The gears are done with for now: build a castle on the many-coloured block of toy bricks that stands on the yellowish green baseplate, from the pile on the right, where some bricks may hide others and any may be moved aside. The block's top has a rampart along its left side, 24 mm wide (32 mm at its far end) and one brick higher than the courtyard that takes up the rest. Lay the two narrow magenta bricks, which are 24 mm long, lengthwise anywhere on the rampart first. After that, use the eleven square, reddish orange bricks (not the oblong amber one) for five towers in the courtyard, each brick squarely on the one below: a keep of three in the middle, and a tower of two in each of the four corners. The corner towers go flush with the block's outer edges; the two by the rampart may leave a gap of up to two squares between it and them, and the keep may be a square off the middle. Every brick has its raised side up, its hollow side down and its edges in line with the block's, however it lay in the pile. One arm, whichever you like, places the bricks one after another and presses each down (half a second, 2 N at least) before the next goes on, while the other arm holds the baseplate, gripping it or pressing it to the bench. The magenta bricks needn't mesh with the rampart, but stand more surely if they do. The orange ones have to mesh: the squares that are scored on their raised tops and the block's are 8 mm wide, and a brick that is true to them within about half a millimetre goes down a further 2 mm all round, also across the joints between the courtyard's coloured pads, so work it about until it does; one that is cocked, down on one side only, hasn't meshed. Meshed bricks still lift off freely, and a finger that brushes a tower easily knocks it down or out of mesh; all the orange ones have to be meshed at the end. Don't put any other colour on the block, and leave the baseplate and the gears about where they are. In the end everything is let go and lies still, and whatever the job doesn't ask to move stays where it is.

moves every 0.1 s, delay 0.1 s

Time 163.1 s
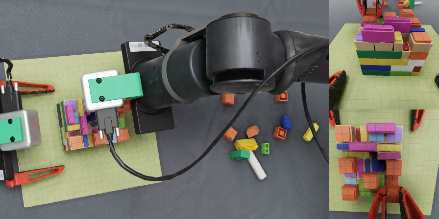C566 R555661271479598496483500599014 L536671261593534514515500401098

R501505500 L498507498
R501505500 L498506498
R501505500 L498507498
R501505500 L498507498
R501505499 L498507498
R501505500 L498507498
R501505499 L498506498
R501505499 L498507498
R500505499 L498507498
R500505499 L498507498
R501505499 L498507498
R500502500 L498507498
R499498499 L498507498
R500498499500500500517 L498506498
R500499500500500500517 L498507498
R500499500500500500513 L498507498
R500498500 L498507498
R501498500 L498506498
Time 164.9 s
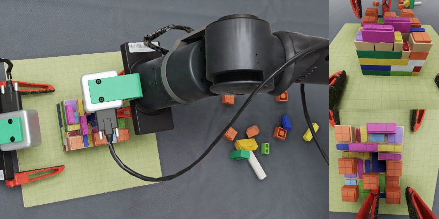C566 R555662271479598497483500599030 L536671261593534514515500401098

R500498500 L498506498
R501498500 L498507498
R501496501 L498507498
R502494502 L498507498
R502490504501501500500 L498507498
R502487504 L498507498
R509485503501499499500 L498507498
R515484502500497499500 L498507498
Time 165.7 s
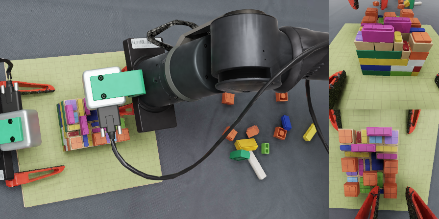C566 R554658272478598497483499599030 L536671261593534514515500401098

R532491504500487499500 L498507498
R545499506500478499500 L498506498
R554504507499470499500 L498506498
R556505506499462499500 L498507498
R554506507500460498500 L498507498
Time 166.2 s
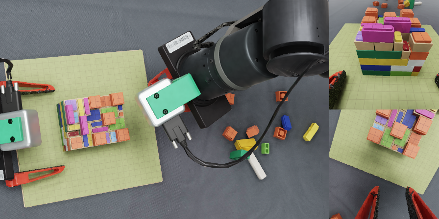C566 R570656273481597488442499581030 L536671261593534514515500401098

R551507506500459498500 L498507498
R551509504499461498500 L498507498
R553511503499464498500 L498507498
R549515501498477498500 L498507498
R542517500499488499500 L498507498
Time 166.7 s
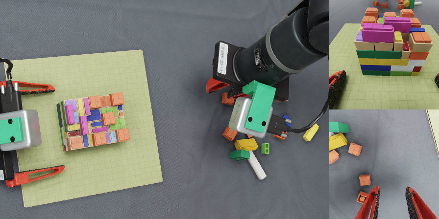C566 R594660276495598480402499520030 L536671261593534514515500401098

R525516501500495499500 L498506498
R511513502500500500500 L498507498
R502507501 L498507498
R500503500 L498507498
L498507498
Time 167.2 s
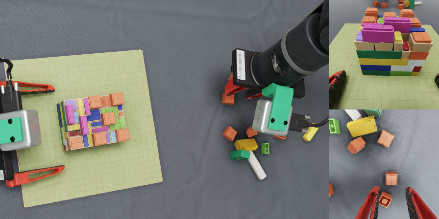C566 R603665277498598479401500513030 L536671261593534514515500401098

L498507498
L498507498
L498507498
L498507498
L498507498
L498507498
L498506498
L498507498
L498507498
L498506498
R499507497 L498507498
R499515494 L498507498
R499516493 L498506498
R499513495 L498507498
R500508499 L498507498
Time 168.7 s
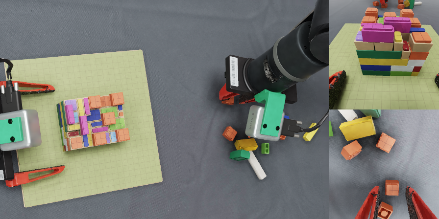C566 R603670275497598479401500513030 L536671261593534514515500401098

R500505500 L498506498
R500503500 L498507498
R499502500 L498507498
L498507498
L498507498
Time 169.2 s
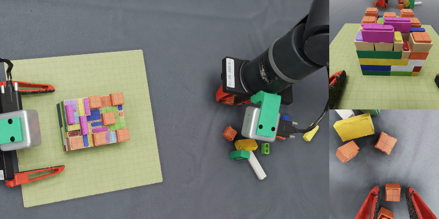C566 R603672275497598479401500513030 L536671261593534514515500401098

R500500500500500500470 L498507498
R500500500500500500470 L498506498
R500500500500500500484 L498506498
R500500500500500500487 L498507498
R500500500500500500487 L498507498
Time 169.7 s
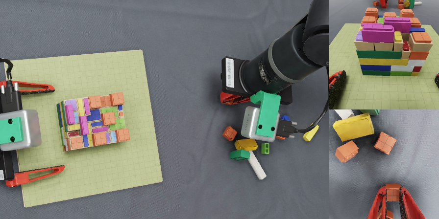C566 R603672275497598479401500513014 L536671261593534514515500401098

R500500500500500500487 L498507498
R500497501 L498507498
R501494503501500499490 L498507498
R501493501 L498506498
R500493499500501500490 L498507498
R501495498 L498507498
R502497499 L498507498
R502498499 L498507498
R502498499 L498507498
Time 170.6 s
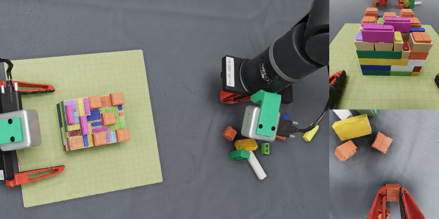C566 R602671275497598480401500513014 L536671261593534514515500401098

R502498499 L498507498
R503498499 L498506498
R503498500 L498507498
R502499500 L498507498
L498506498
L498507498
L498507498
L498507498
L498506498
R498490502 L498507498
R497481504501500500490 L498507498
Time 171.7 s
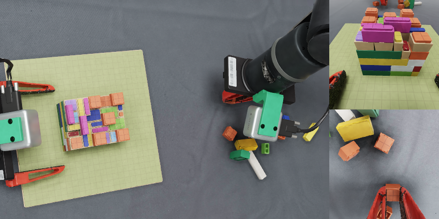C566 R602670275497598479401500514014 L536671261593534514515500401098

R481476498502507501490 L498507498
R466476490501514501490 L498507498
R453479482500526501490 L498507498
R446481479500537502490 L498507498
R445485478500540503490 L498506498
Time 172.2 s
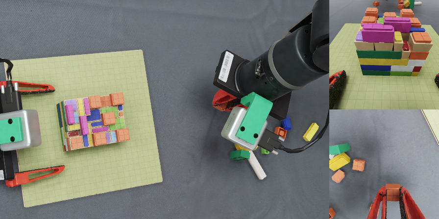C566 R590659270492598481412502548014 L536671261593534514515500401098

R449489480501542502490 L498507498
R447492478500541501490 L498507498
R443494474499538502490 L498507498
R446498477500526502490 L498507498
R451501480500515501490 L498507498
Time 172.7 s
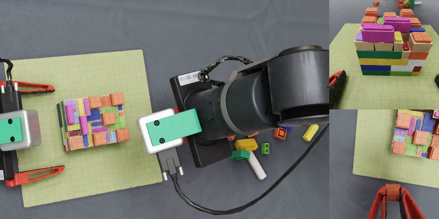C566 R566654260480598494474501597014 L536671261593534514515500401098

R462504488500507500490 L498507498
R470506494 L498507498
R480506500 L498507498
R487505503501499501490 L498507498
R491504502 L498507498
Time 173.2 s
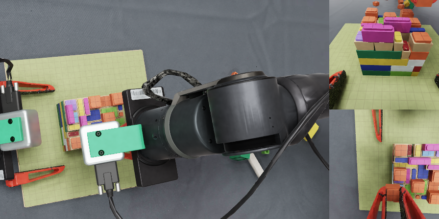C566 R553656256479598496484500599014 L536671261593534514515500401098

R494504501 L498507498
R495504500 L498507498
R495504501 L498507498
R495503501 L498506498
R495503500 L498507498
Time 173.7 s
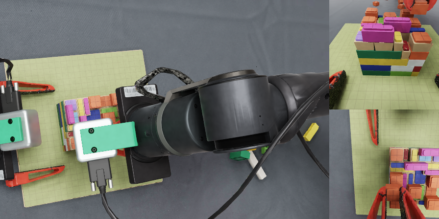C566 R552657257479598497484500599014 L536671261593534514515500401098

R496502499 L498507498
R496501499 L498507498
R497501500 L498507498
R496501500 L498507498
R497501500 L498507498
L498507498
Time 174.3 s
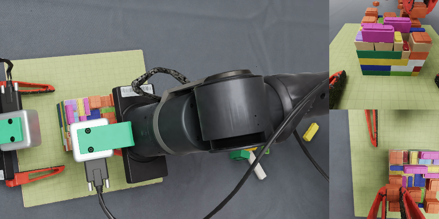C566 R551658257479598497484500599014 L536671261593534514515500401098

L498507498
L498507498
L498507498
L498507498
L498507498
L498507498
L498506498
R499501500 L498507498
R498502501 L498507498
R498502501 L498507498
R499501501 L498507498
R499501500 L498507498
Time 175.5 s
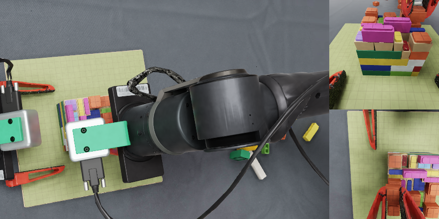C566 R550659257479598497483500599014 L536671261593534514515500401098

R500501500 L498507498
R499501500 L498507498
R499501501 L498507498
R499501502 L498506498
R499501502 L498507498
R499501502 L498507498
R499501501 L498507498
R499502501 L498507498
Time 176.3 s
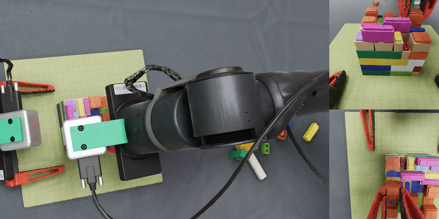C566 R549659258479598497483500599014 L536671261593534514515500401098

R500503501 L498507498
R501505500 L498507498
R502506500 L498507498
R502506500 L498506498
R502505500 L498507498
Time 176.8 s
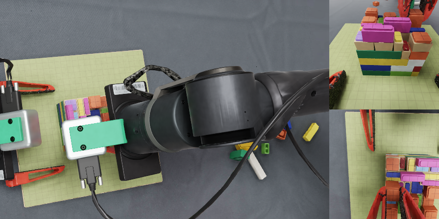C566 R549659258479598497482500598014 L536671261593534514515500401098

R501505500 L498507498
R501505499 L498507498
R501505499 L498507498
R501505499 L498506498
R501505499 L498507498
R501505499 L498507498
R501505499 L498507498
R501505499 L498507498
R501505499 L498507498
R501505500 L498507498
R501505499 L498507498
R501501499 L498507498
R501497499 L498507498
R501498499500501500517 L498507498
R501498501500501500517 L498507498
R501499500500500500513 L498506498
L498507498
L498507498
L498507498
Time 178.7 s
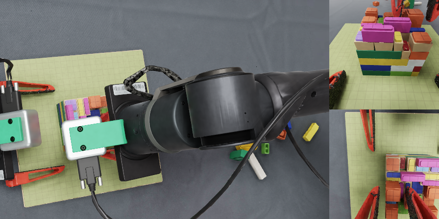C566 R549659258479598497483500598030 L536671261593534514515500401098

L498507498
R501497501 L498506498
R501495503 L498507498
R502490504 L498507498
R502487504 L498507498
R512486502501501500500 L498507498
R522487499501503500500 L498507498
R545496498499513499500 L498507498
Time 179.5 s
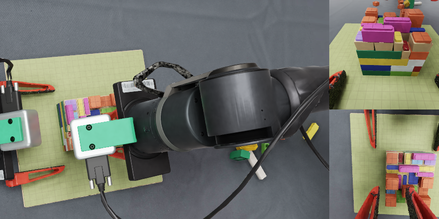C566 R551654258479598497483499598030 L536671261593534514515500401098

R561505498498521499500 L498507498
R575509501499532499500 L498507498
R581509501498540498500 L498507498
R582509500499538498500 L498506498
R580509501500535499500 L498507498
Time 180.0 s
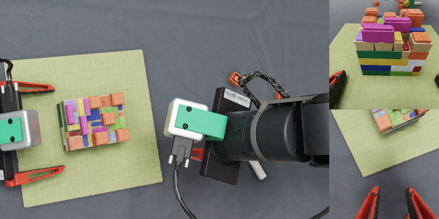C566 R580655258480598506531501595030 L536671261593534514515500401098

R568513500499523499500 L498507498
R558516500499513498500 L498507498
R532515503500506499500 L498507498
R513514507501503500500 L498506498
R502508505 L498507498
